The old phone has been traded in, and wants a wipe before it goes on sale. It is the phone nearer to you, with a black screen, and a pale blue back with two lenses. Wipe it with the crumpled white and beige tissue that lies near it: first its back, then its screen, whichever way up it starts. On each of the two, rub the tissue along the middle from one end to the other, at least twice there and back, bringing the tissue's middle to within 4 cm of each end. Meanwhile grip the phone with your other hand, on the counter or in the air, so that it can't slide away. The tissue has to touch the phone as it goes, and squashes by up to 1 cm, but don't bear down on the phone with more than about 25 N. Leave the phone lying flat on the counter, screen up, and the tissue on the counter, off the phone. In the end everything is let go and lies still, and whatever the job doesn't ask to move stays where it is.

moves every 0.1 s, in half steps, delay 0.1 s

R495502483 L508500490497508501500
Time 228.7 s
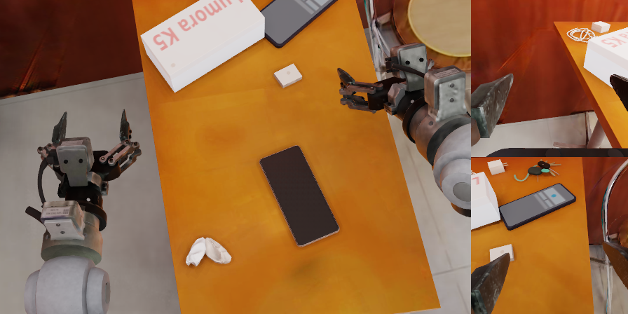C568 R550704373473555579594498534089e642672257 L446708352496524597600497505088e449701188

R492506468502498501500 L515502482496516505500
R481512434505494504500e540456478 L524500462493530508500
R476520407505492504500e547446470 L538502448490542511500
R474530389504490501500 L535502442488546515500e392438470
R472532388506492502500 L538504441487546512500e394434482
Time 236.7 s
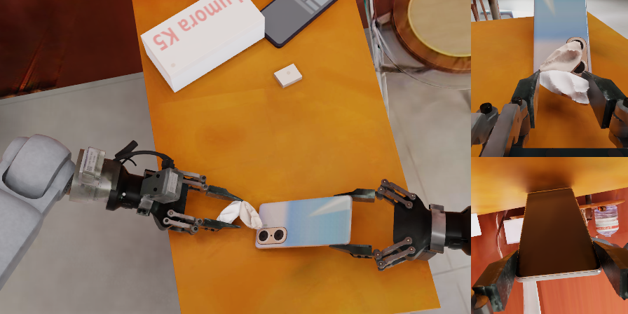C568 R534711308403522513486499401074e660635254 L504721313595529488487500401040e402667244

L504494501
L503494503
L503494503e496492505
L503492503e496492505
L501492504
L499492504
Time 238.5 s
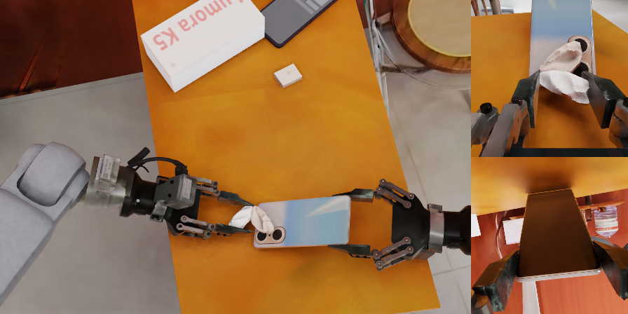C568 R533711308403522513487499401074e660635254 L509725312595530489489499401040e403668244

L511508500
L508506501
L519494500
L532484499
L560462492
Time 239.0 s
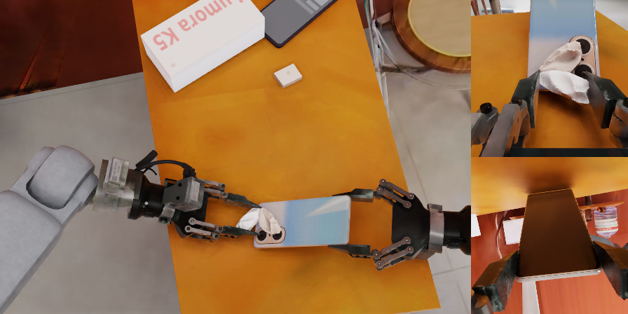C568 R533711308403522513487500401074e660635254 L512725312595530490490499400040e404669245

L583448487
L596440481
L596440481
L572456481
R498496499 L552468485
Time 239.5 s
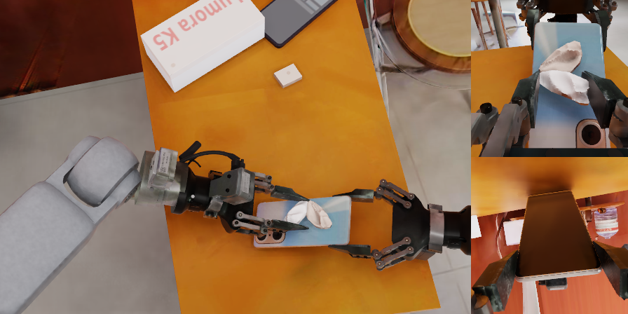C568 R534712308403523513487499401074e660635254 L532712310595530490490499401040e405669248

R498496499 L511496493
R498496499 L484514497
R498496499 L446540502
L421558508
L409566512
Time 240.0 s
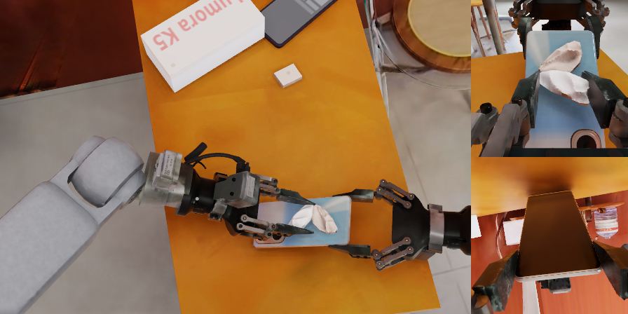C568 R534712308403523513487499401074e660635254 L523717310595529488488500401040e405669247

L411566513
L431552509
L451538508e500508487
L490510503
L519492500
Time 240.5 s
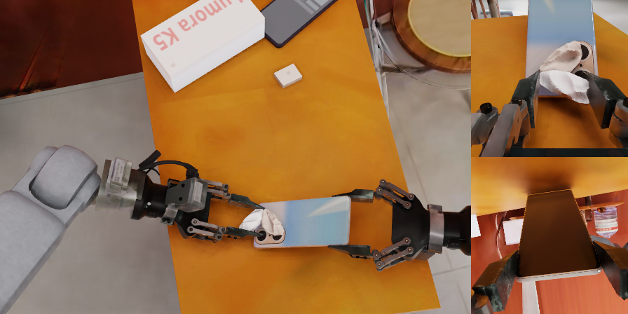C568 R533711308403522513487499401074e660635254 L511725312595530490489499401040e404669245

L557466495
L581450488
L595440483
L597440479
L572456481
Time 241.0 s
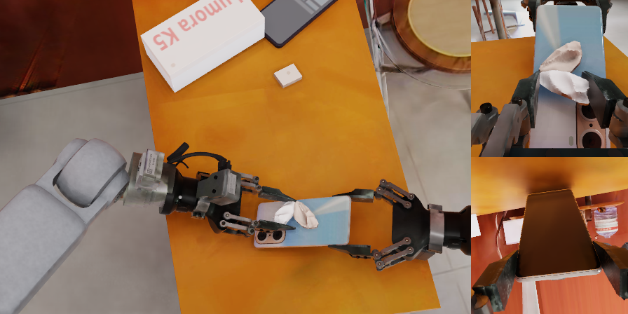C568 R533711308403522513487499401074e660635254 L527714312595530491491498400040e405670246

L553470483
L512498491
L485516495
L447542500e493506476
L421560506e491506471
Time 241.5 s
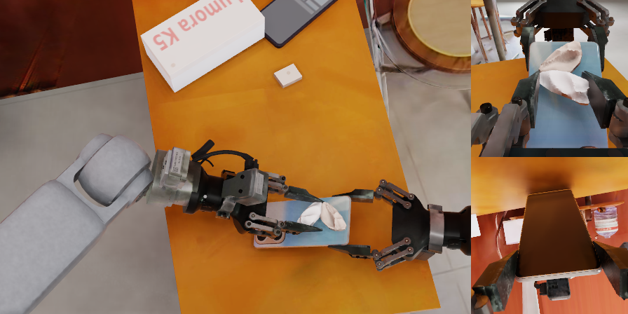C568 R533711308403522513487499401073e660635254 L529713309595528488488500401040e406671247

L409568512
L409568512
L430554511
L450540510
L490512503
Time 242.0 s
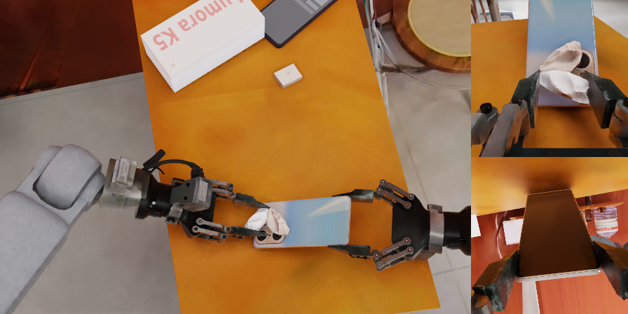C568 R533711308403522513487499401073e660635254 L511725312595529489489499401040e405671243

L520492498
L555466494
L579450488
L593442482
L597440479
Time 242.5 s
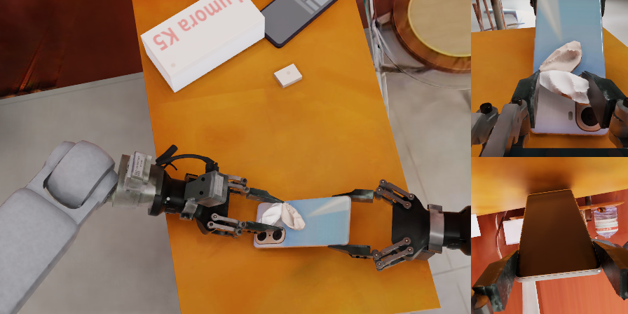C568 R533711308403522513487499401073e660635254 L523717312595530491491498400040e406671245

L572456481
L553470483
L525490490
L513498492
L504504495
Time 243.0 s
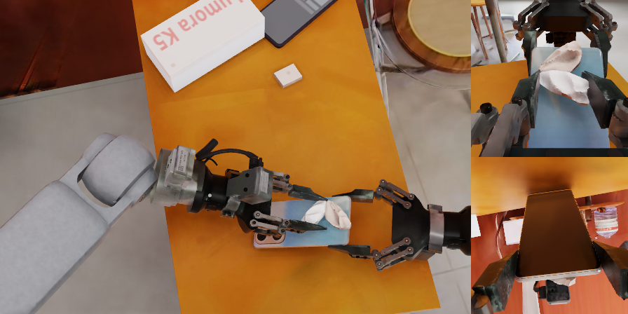C568 R533711308403522513487499401073e660635254 L534710310595529490490499401040e407671247

L502504494
L502504494
L502504494
L502504494
L502504494
L502504494
L502504494
L501504496
L501504496
L501504496
L481490500
L459476502
R500488500489502500490 L417482513501496509490
R503480499477506500490 L388490522504492514490
R505464498446512502490 L377510524505492517490
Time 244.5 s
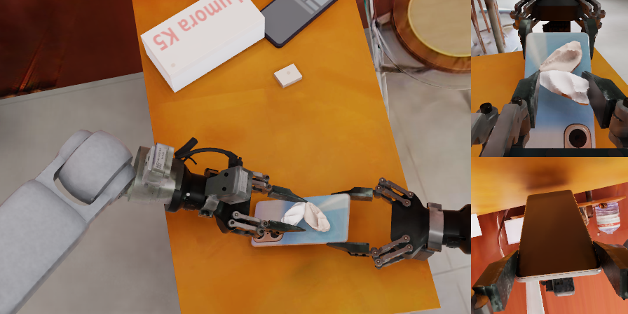C568 R533708309403521513484491402073e660633254 L519709310593535491491498400040e402667244

R506458496418518503490 L383524524505494517490
R506460494411520505490 L387532526505494517490
R505466491411520507490 L387532526505492517490e481480470
R505476491409522506490 L416520521502494511490e486488478
R505482493411522505490 L445510517502494507490
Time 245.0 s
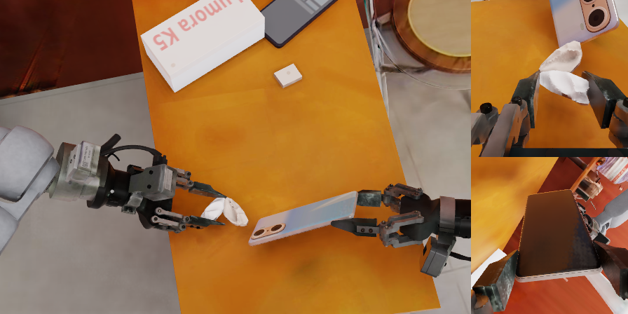C568 R533698309404526514471422445073e661622254 L493718314587549495495499400040e395659237

R506490494411522505490 L475500510
R506496494411524507490 L488494509
R506504494411526507490 L497492508
R505512491411526507490 L497492508
R505520491411526507490 L497492508
